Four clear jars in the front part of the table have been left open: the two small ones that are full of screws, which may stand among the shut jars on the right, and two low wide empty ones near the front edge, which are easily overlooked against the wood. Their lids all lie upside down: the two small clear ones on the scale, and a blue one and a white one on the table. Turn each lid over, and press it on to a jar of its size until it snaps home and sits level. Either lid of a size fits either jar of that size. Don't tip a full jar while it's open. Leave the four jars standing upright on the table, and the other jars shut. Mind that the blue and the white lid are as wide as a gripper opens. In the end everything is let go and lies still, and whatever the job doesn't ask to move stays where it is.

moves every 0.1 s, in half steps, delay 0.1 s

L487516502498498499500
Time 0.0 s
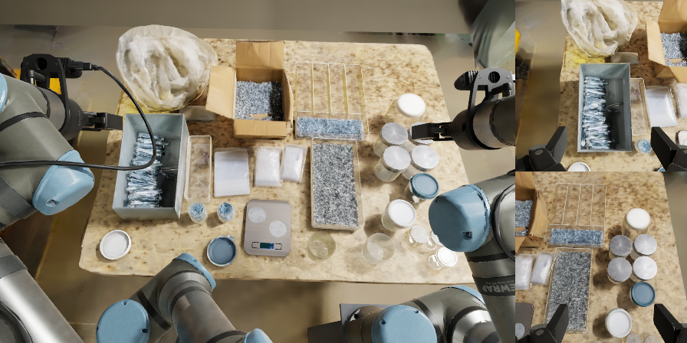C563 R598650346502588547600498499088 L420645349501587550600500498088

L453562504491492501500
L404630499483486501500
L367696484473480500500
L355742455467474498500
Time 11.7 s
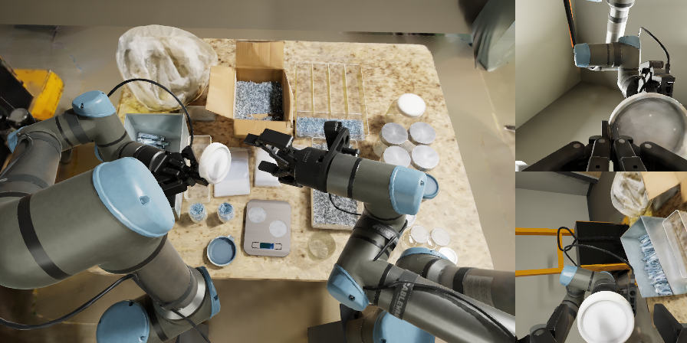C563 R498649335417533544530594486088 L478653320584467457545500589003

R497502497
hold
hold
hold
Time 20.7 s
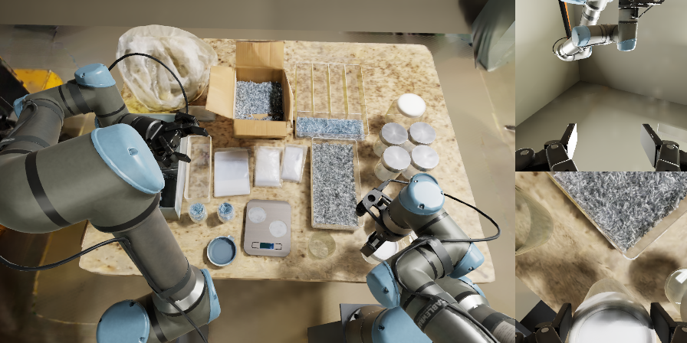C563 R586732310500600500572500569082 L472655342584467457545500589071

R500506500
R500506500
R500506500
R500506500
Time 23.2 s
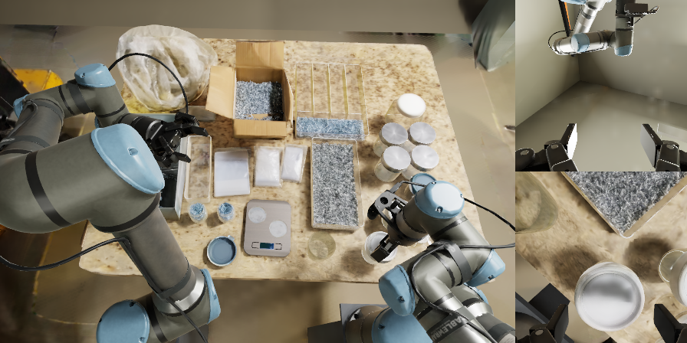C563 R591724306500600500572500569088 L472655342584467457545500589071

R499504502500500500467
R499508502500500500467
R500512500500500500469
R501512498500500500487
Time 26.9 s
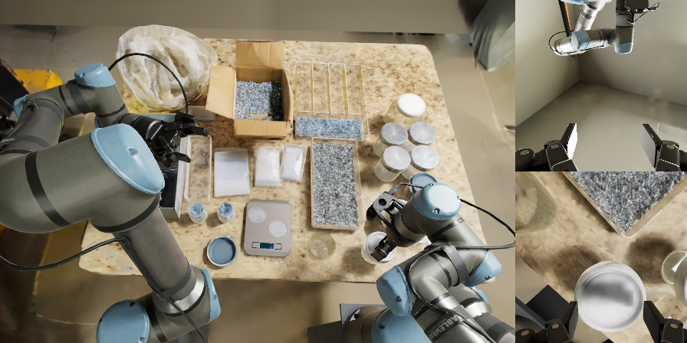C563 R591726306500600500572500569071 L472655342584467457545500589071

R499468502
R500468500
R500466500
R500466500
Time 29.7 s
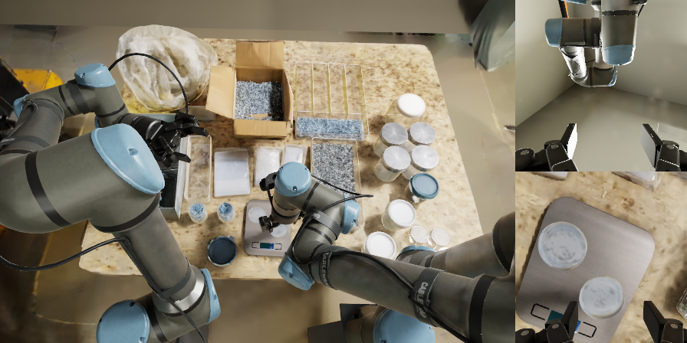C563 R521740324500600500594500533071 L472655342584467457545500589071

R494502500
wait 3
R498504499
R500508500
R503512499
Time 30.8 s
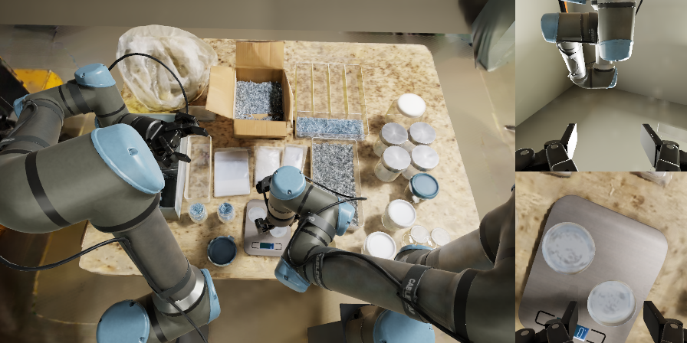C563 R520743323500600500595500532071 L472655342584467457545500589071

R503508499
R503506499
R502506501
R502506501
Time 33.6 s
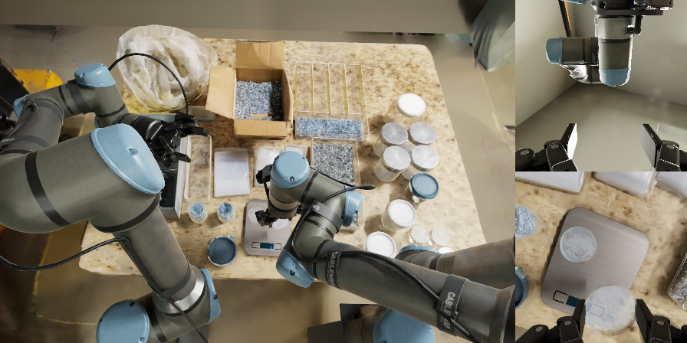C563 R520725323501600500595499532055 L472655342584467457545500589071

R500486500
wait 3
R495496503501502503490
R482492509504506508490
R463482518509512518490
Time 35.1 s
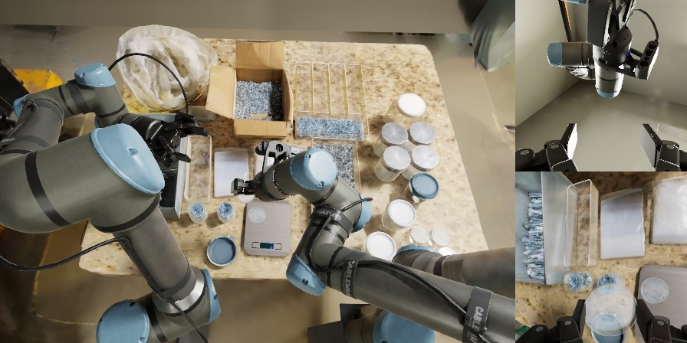C563 R494699335455585526589546504055 L472655342584467457545500589071

R443370516503528566490
R456368507501524565490
R468372503499520563490
R482380497497516558490
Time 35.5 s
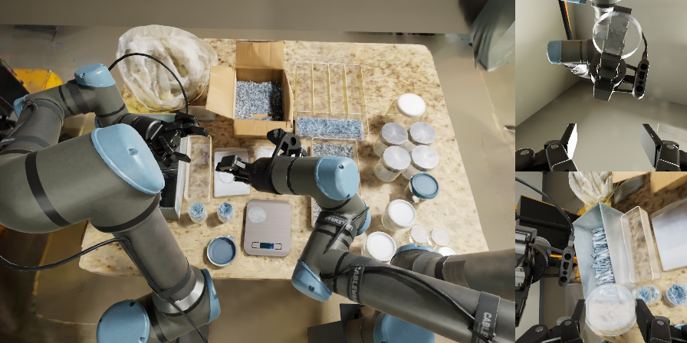C563 R484676338430560538562578492055 L472655342584467457545500589071

R491394495497512551490
R499412491496508541490
R500434492497506530490
R502460494498504518490
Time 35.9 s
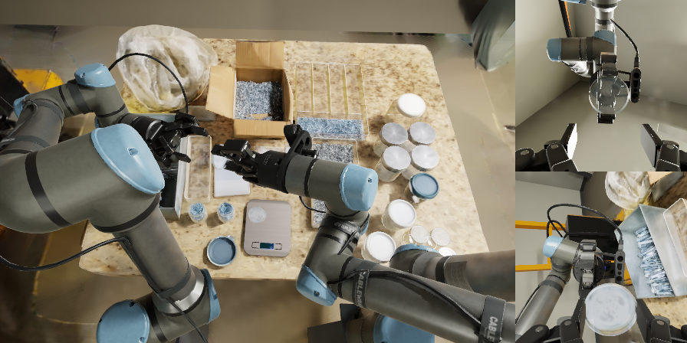C563 R482657337418537543535593486055 L472655342584467457545500589071

R501484498500502508490
hold
hold
hold
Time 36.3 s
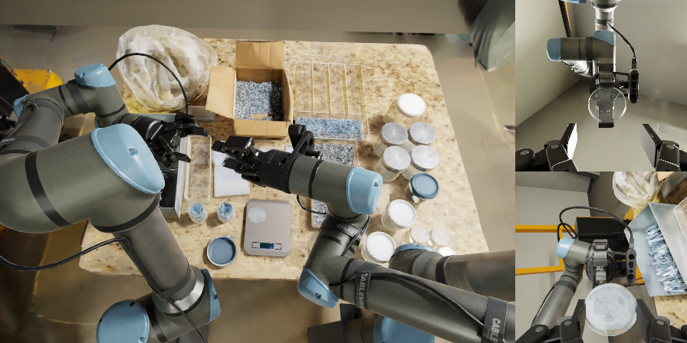C563 R482654337416533543529594485055 L472655342584467457545500589071

hold
L527498487
L574492464
L595492452
L560494468
L518498489
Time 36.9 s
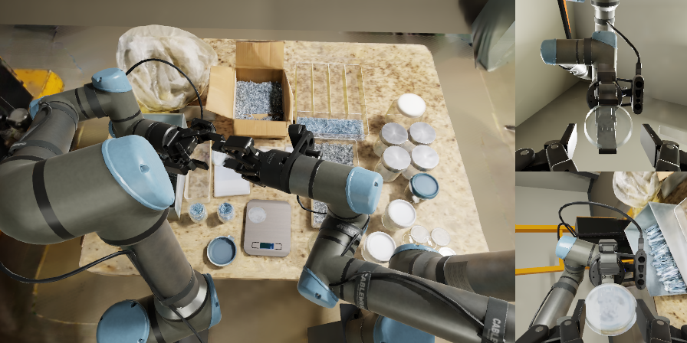C563 R482654337416533543529594485055 L485654336584467457546500589071

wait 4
L500496500
L502492501
L502494501
hold
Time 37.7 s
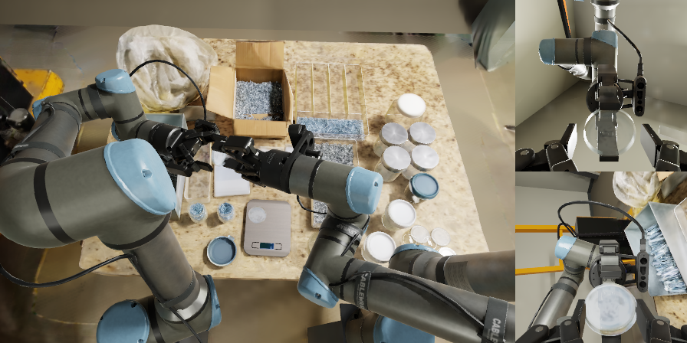C563 R482654337416533543529594485055 L485653336584467457545500589071

hold
hold
L502500501500500500460
L502500501500500500460
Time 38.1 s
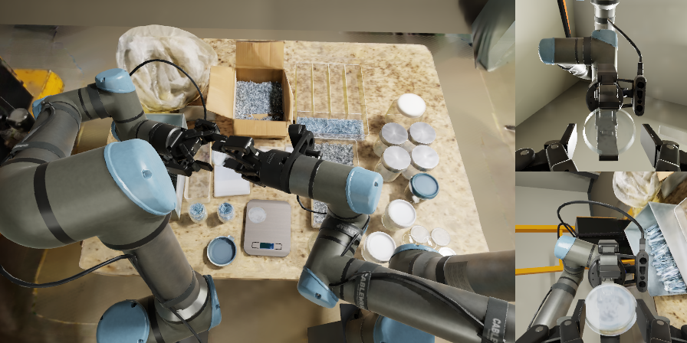C563 R482654337416533543529594485055 L485653336584467457545500589070

L500500500500500500460
L500500500500502500460
L500500500500502500460
L500500500500500500460
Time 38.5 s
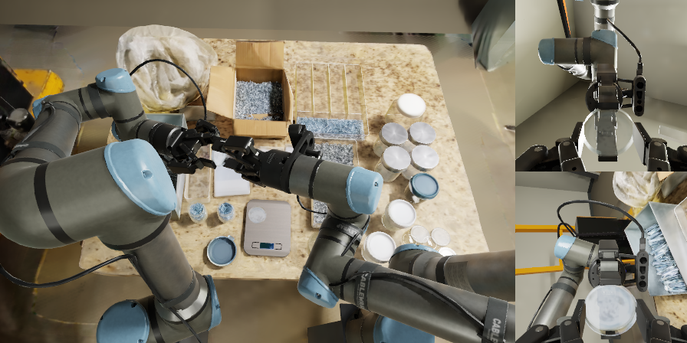C563 R482654337416533543529594485055 L485653336584467457546500589056

R500500500500500500533
R500500500500500500533
R500500500500500500533
R500500500500500500524
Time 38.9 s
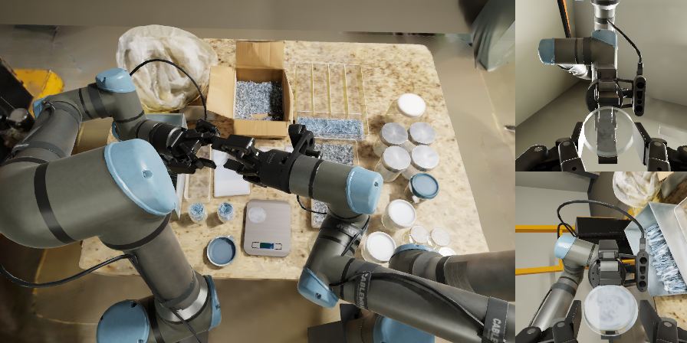C563 R482654337416533543529594485071 L485653336584467457545500589056

R500500500500500500510
hold
hold
R531490495
R590472486
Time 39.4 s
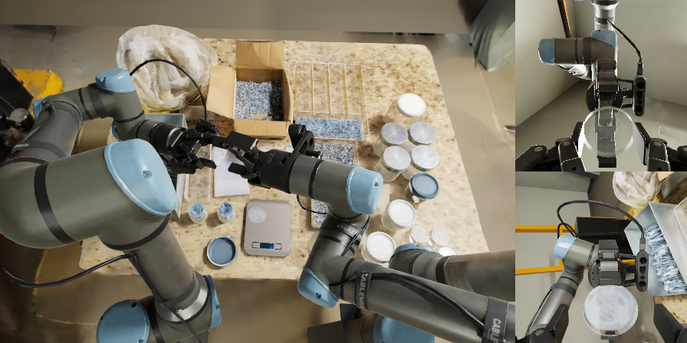C563 R482653337416533543529594485088 L485653336584467457545500589056

R615468479
R576480484
R523496493
hold
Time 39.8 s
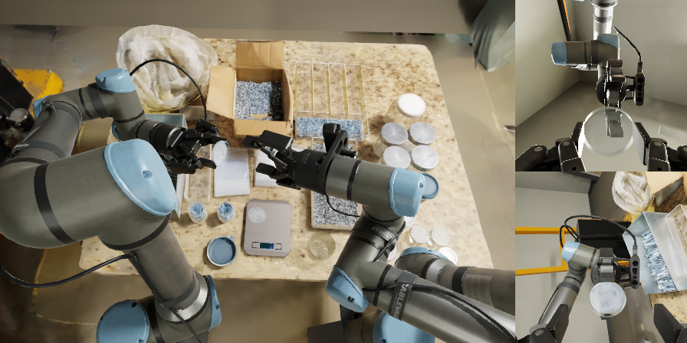C563 R497649334416533544529595485088 L485653336584467457545500589056

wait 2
L501502496499502502490
L502508488503504503490
L503518476506508506490
L506530462510512509490
L507540452511518512490
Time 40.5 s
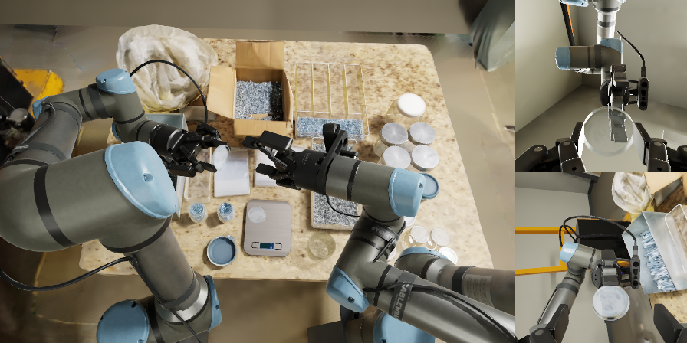C563 R497649334416533543529594485088 L485655333584470454548499588056

L507552444514520517490
L504562439517524520490
L503572436519524525490
L499582435523526528490
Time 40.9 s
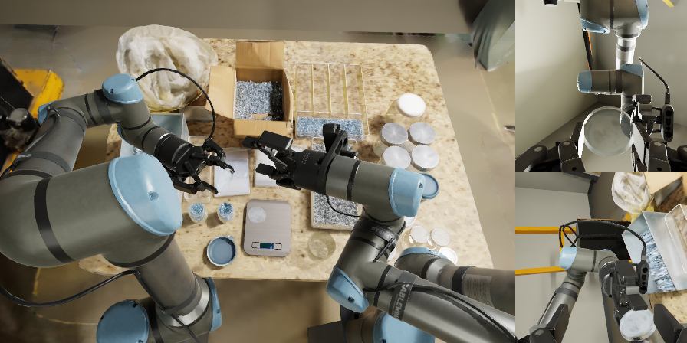C563 R497649334416533543529594485088 L486665323580484441559497581056

L497592436526526531490
L491600441529526536490
L484606449530524539490
L479608460531522543490
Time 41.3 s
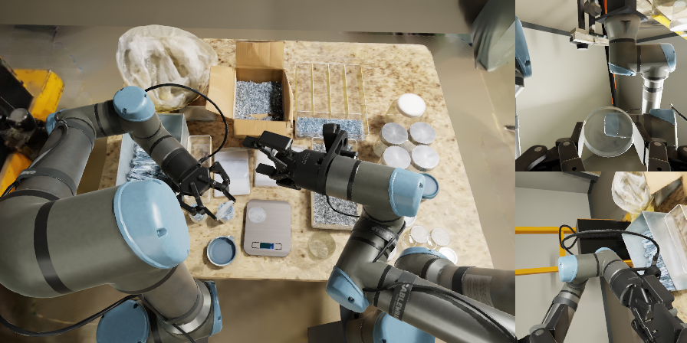C563 R497649334416533543529594485088 L485682312569511429572497570055

L475610471532520546490
L472608483535518549490
L468606496538514547490
L464600510540508548490
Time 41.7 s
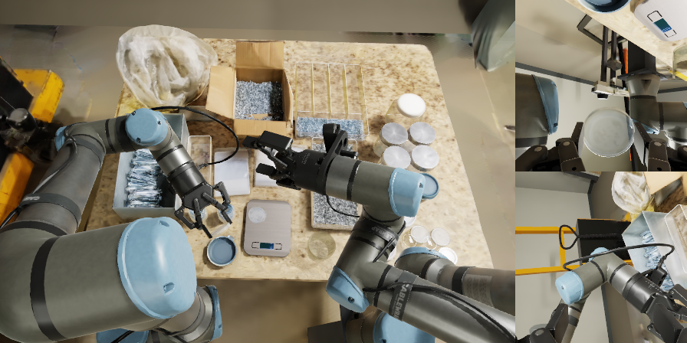C563 R497649334416533543529594485088 L481702308552545428579506561055

L462590522540504548490
L461580532542500547490
L462568541543498545490
L464556548544494541490
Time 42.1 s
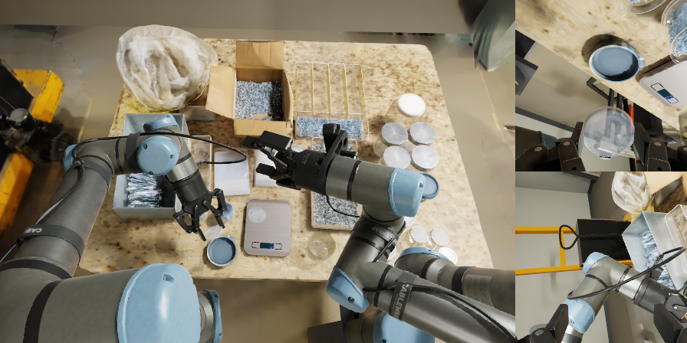C563 R497649334416533543529594485088 L474718312533575442578513562055

L467542553543490538490
L469530553542488534490
L471520552541486530490
L474512549538486526490
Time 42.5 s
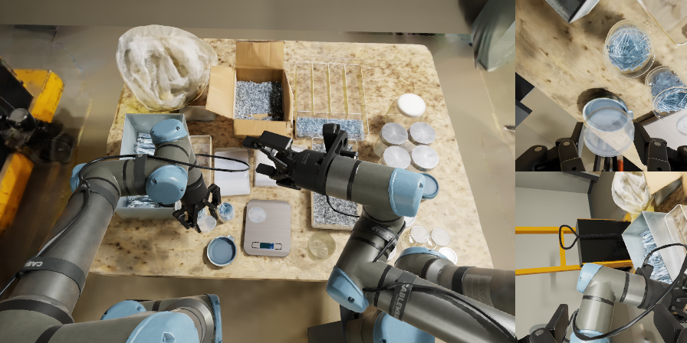C563 R497649334416533543529594485088 L468726321516593467570513570055

L478504545535486521490
L481498542532488518490
L485494535529490515490
L489494528522490511490
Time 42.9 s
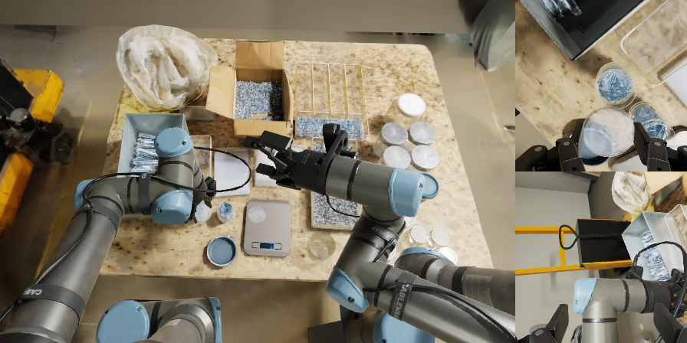C563 R497649334416533543529594485088 L464726330505599490563505578055

L492494519517492507490
L495496511510496503490
L496498505
hold
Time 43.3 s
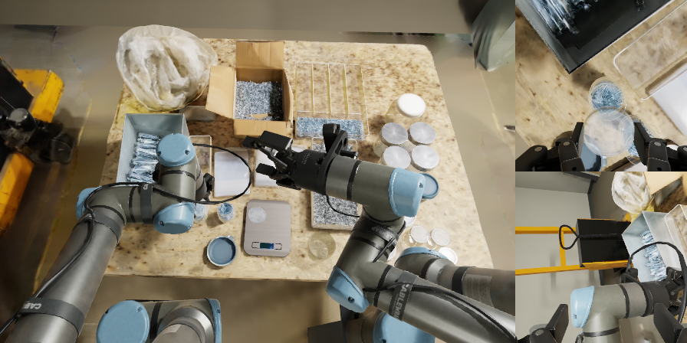C563 R497649334416533543529594485088 L462725333501600500559500580055

hold
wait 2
L492514506
L474536515
L467546517
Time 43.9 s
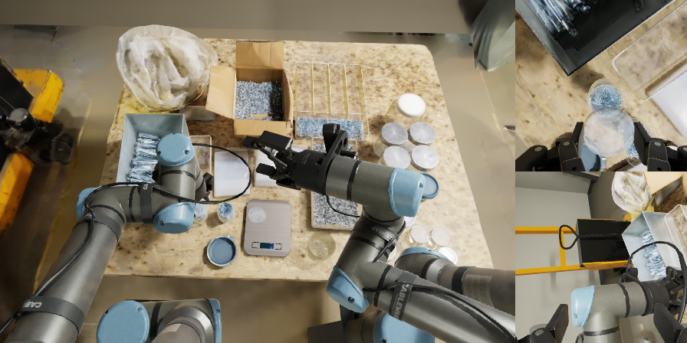C563 R497649334416533543529594485088 L462727334501600500560500580055

L477530512
L493510502
hold
hold
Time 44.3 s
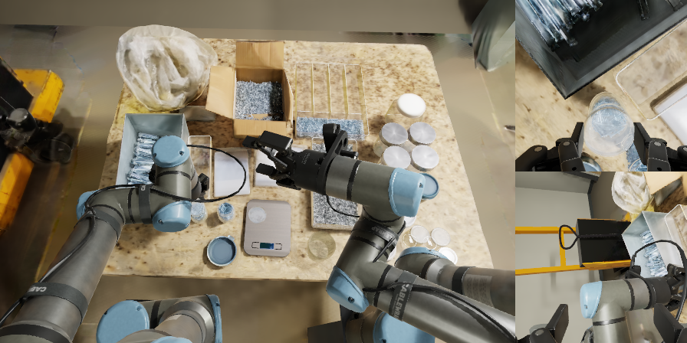C563 R497649334416533543529594485088 L458731336501600500559500580055

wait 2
L500502500
L500506500
L500508500
L500510500
L500508500
L500508500
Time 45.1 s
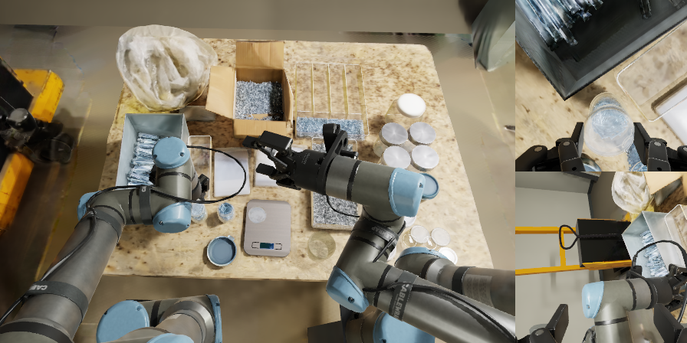C563 R497649334416533543529594485088 L458733336500600500560500580055

L500506500
L500506500
L500506500
L500506500
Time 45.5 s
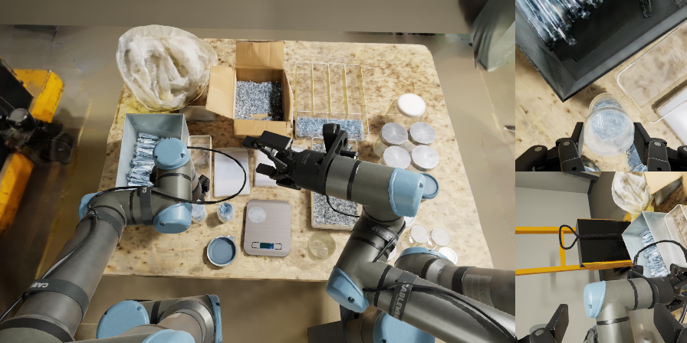C563 R497649334416533543529594485088 L458734336500600500560500580055

L500506500
L500506500
L500508500
L500508500
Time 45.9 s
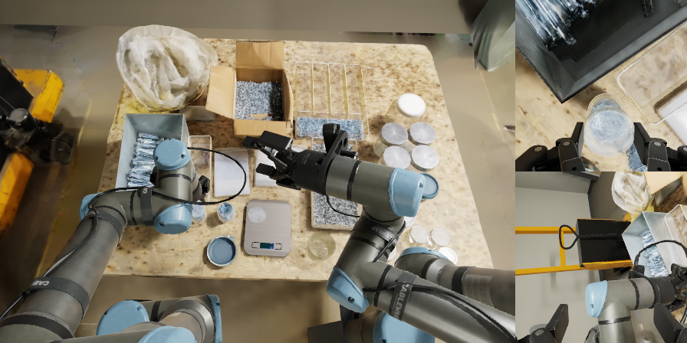C563 R497649334416533543529594485088 L458735336500600500560500580055

L500506500
L500504500
hold
hold
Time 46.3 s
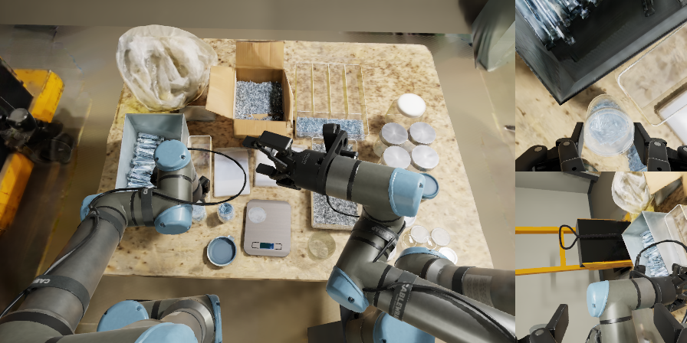C563 R497649334416533543529594485088 L458735336500600500560500580055

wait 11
L501496498
L501488498
L500486500
L499488504
L499494502
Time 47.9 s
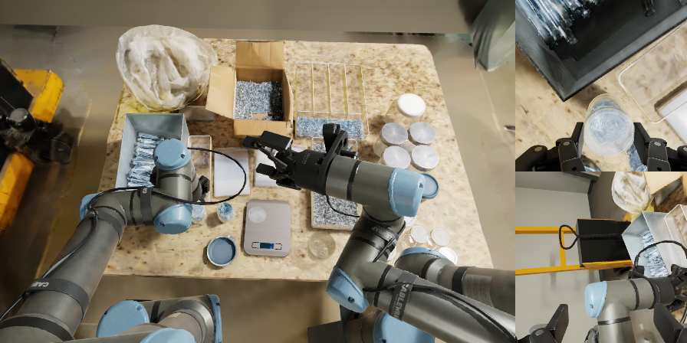C563 R497649334416533543529594485088 L458734335500600500560500580055

L499496502
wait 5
L502504501
L502512501
L500516500
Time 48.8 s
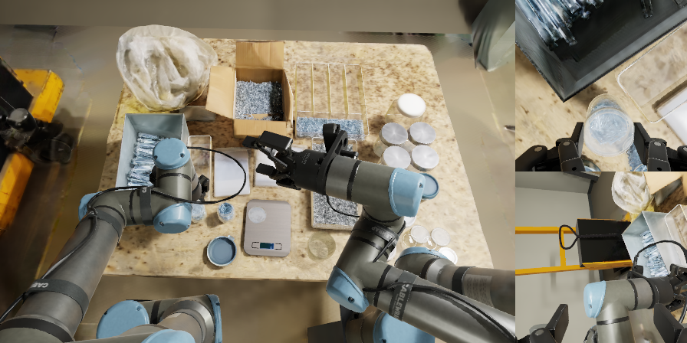C563 R497649334416533543529594485088 L458734336500600500560500580055

L501512498
L501506498
hold
hold
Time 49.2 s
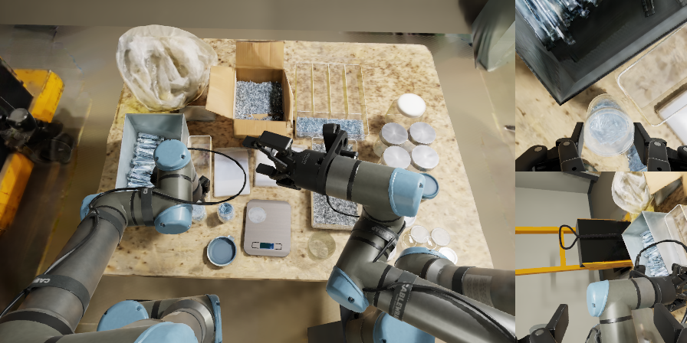C563 R497649334416533543529594485088 L458735336500600500560500580055

hold
L501490498500500500514
L501478498500500500513
L500466500500500500513
L499468502500500500509
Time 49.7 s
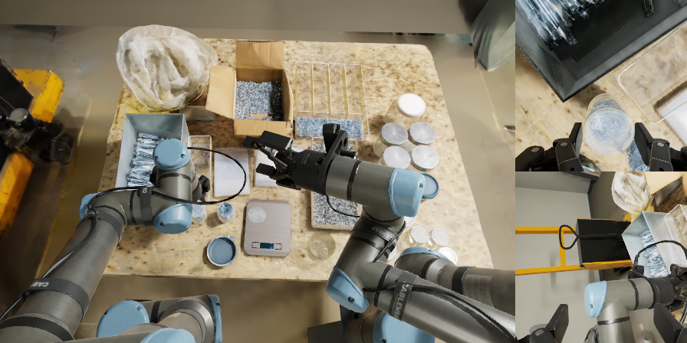C563 R497649334416533543529594485088 L458733336500600500559500580064

L500468500
L500468500
L500464500
L499468502
